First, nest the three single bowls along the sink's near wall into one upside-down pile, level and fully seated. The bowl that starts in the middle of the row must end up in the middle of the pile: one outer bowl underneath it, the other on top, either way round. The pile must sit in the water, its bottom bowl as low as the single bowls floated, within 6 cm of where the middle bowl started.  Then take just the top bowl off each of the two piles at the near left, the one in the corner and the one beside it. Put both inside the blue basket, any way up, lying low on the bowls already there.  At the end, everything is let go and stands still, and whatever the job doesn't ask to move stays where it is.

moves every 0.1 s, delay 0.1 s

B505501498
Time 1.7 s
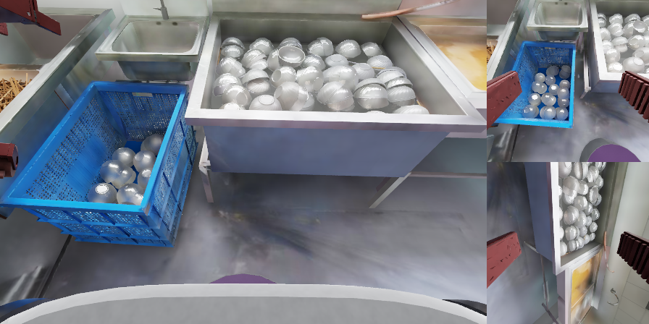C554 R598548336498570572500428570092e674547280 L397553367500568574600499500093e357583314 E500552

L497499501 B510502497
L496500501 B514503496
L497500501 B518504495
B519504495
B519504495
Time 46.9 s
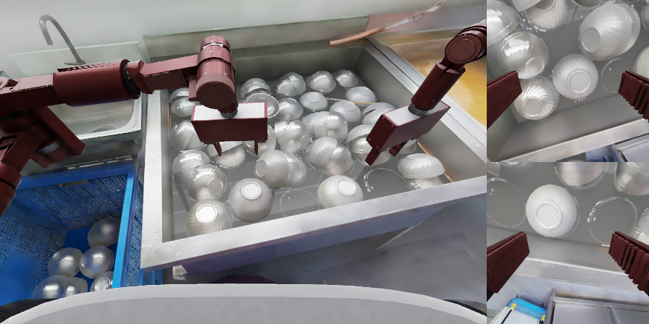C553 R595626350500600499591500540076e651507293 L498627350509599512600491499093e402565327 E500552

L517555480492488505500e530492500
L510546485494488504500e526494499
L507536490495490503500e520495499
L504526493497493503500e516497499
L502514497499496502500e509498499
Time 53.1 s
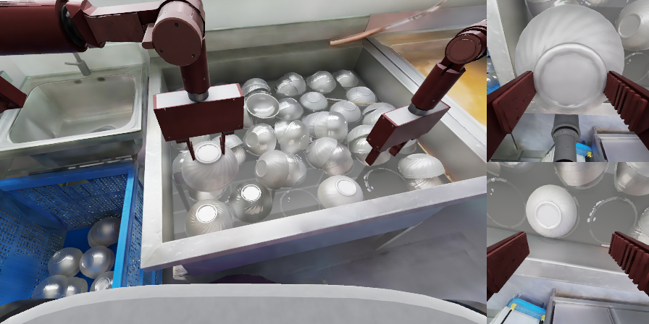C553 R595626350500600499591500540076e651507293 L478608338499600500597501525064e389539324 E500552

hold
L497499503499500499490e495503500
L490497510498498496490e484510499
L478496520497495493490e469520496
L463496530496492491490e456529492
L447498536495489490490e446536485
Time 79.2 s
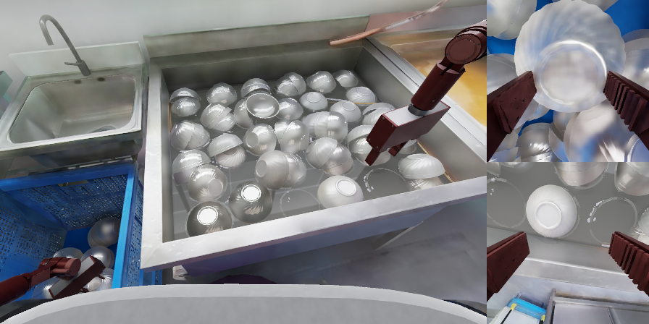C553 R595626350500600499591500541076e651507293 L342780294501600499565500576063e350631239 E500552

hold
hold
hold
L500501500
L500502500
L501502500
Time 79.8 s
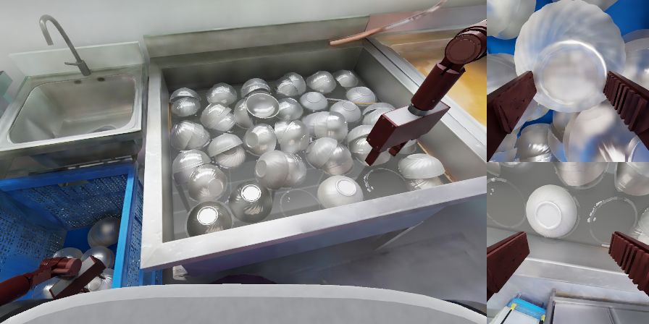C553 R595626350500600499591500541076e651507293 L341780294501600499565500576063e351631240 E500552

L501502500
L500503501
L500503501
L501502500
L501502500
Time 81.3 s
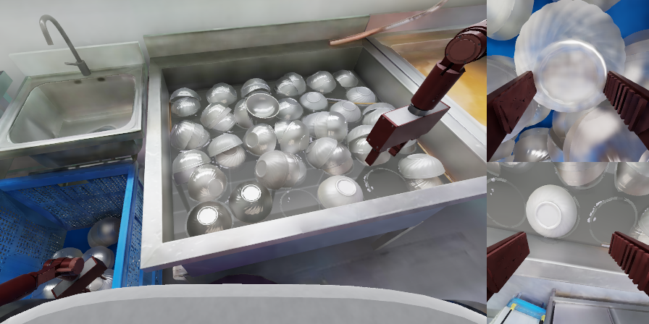C553 R595626350500600499591500541076e651507293 L341784294501600499565500576063e354634242 E500552

L501503501
L501502501
L501502500
L501502500
L500502500
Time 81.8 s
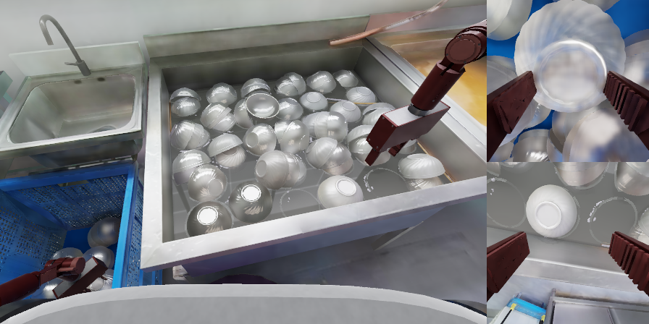C553 R595626350500600499591500541076e651507293 L341785294501600499565501576063e356635243 E500552

L500502501
L501503501
L501503500
L501502500
L500502500
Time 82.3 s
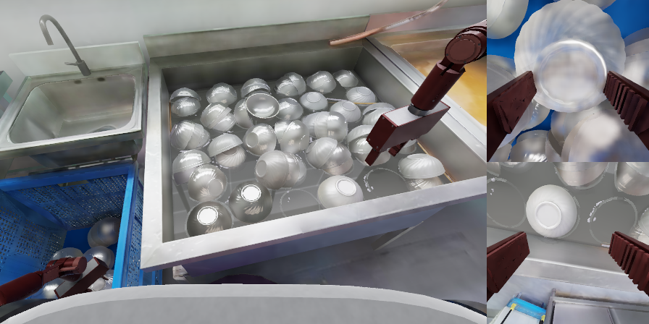C553 R595626350500600499591500541076e651507293 L342786294501600499565500576063e358636244 E500552

L500502501
L501502501
L501503500
L500500500
L500500500
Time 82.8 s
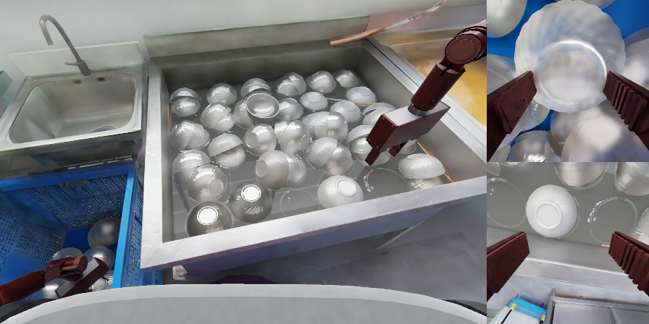C553 R595626350500600499591500541076e651507293 L342787294501600498565500576063e359636245 E500552

hold
L501500500
L500498500
hold
hold
L501500500500500500514
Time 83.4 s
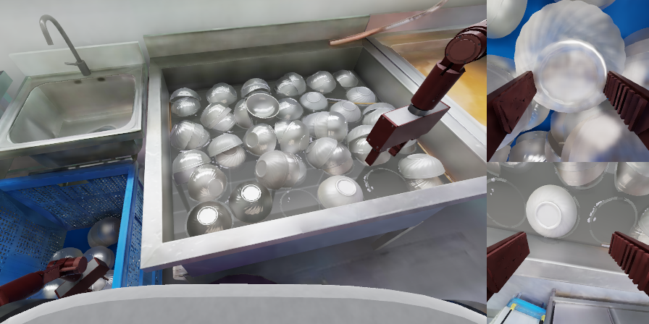C553 R595626350500600499591500541076e651507293 L342787294501600499565500576063e358636245 E500552

L501500500500500500514
L500500500500500500507
L500500500
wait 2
L500486500
L500471500
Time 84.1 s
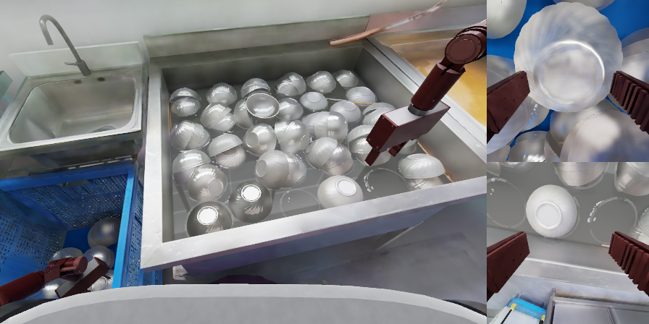C553 R595626350500600499591500541076e651507293 L343786295501600500565500576077e356634244 E500552

L500457500
L497449498
L499446500
L497445499
L498446498
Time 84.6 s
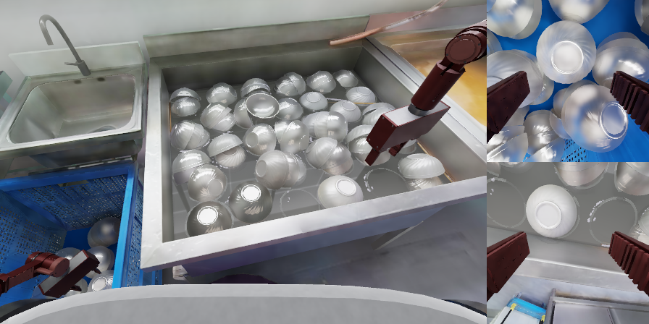C553 R595626350500600499591500541076e651507293 L343761295501600499565500576077e338619232 E500552

L496445498
L498445500
L497446499
L497446499
L498445500
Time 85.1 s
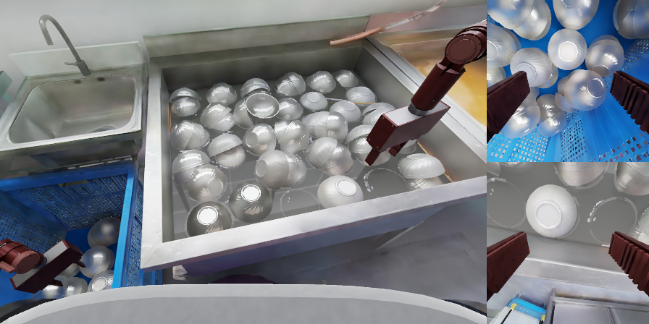C553 R595626350500600499591500541076e651507293 L342732294501600499565500576077e324600224 E500552

L498446500
L499445500
L499446499
L499445499
L497469499
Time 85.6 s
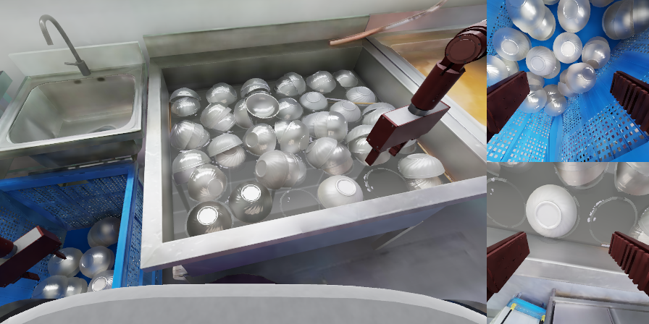C553 R595626350500600499591500541076e651507293 L342702294501600499565500576077e317580221 E500552

L497493500
hold
hold
hold
hold
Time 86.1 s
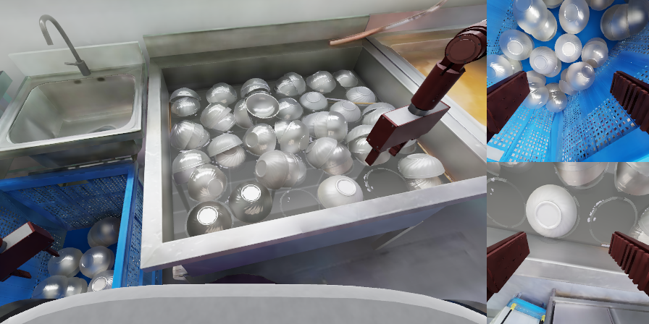C553 R595626350500600499591500541076e651507293 L341697294501600499565500576077e315573221 E500552

hold
hold
hold
hold
hold
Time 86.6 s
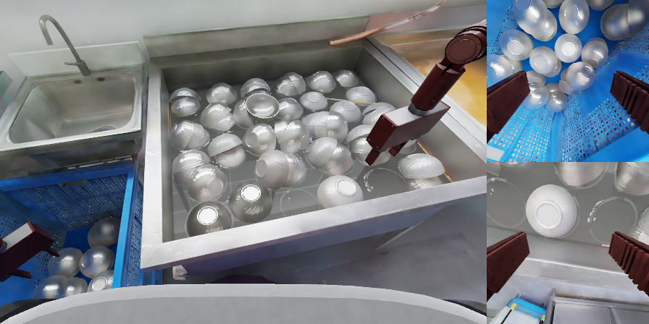C553 R595626350500600499591500541076e651507293 L341697294501600499565500576077e315573221 E500552

hold
hold
hold
hold
hold
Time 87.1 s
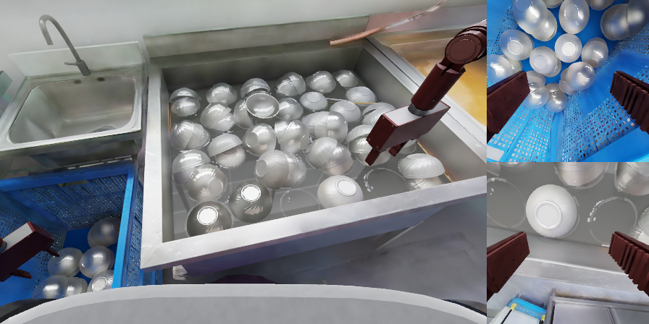C553 R595626350500600499591500541076e651507293 L341697294501600499565500576077e315573221 E500552

done
